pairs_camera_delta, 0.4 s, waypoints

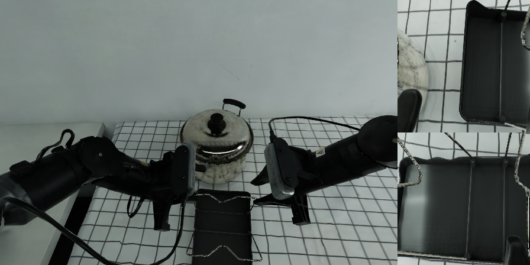R 120 117 412, -58 48 66, 1 -80 60, 32. L -15 134 432, 63 44 64, -3 84 -55, 3. Camera 595, -4 -69 -73

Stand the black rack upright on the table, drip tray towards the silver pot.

R: position x=+6 y=-1 z=-3 rotation rx=+0.0 ry=+0.3 rz=-0.2 grip=+5 | L: position x=+2 y=-3 z=-2 rotation rx=+0.3 ry=+0.4 rz=-0.5 grip=-3
